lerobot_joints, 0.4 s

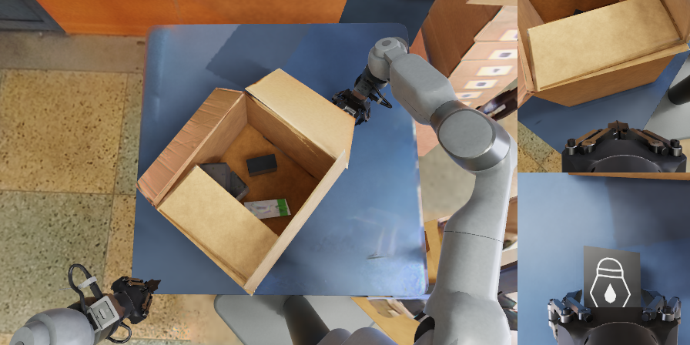R joints 30 31 -116 44 33 38 -58, 451 -579 47, -4 20 -98, 98 20 0, 89. L joints -62 -42 88 -101 -43 32 68, 434 135 349, -2 -33 -95, -99 15 -3, 0. Camera 357 -101 1138, 13 -12 -98, -68 -74 0
{"right_j1.pos": 30.3, "right_j2.pos": 31.3, "right_j3.pos": -115.6, "right_j4.pos": 43.6, "right_j5.pos": 33.1, "right_j6.pos": 38.4, "right_j7.pos": -57.8, "right_grip.pos": 99, "left_j1.pos": -61.6, "left_j2.pos": -41.6, "left_j3.pos": 88.3, "left_j4.pos": -101.4, "left_j5.pos": -43.2, "left_j6.pos": 31.6, "left_j7.pos": 68.0, "left_grip.pos": 0}

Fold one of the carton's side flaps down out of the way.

{"right_j1.pos": 30.3, "right_j2.pos": 30.7, "right_j3.pos": -114.5, "right_j4.pos": 43.9, "right_j5.pos": 32.6, "right_j6.pos": 38.0, "right_j7.pos": -58.2, "right_grip.pos": 100, "left_j1.pos": -61.6, "left_j2.pos": -45.5, "left_j3.pos": 87.1, "left_j4.pos": -106.0, "left_j5.pos": -49.3, "left_j6.pos": 33.4, "left_j7.pos": 63.4, "left_grip.pos": 0}
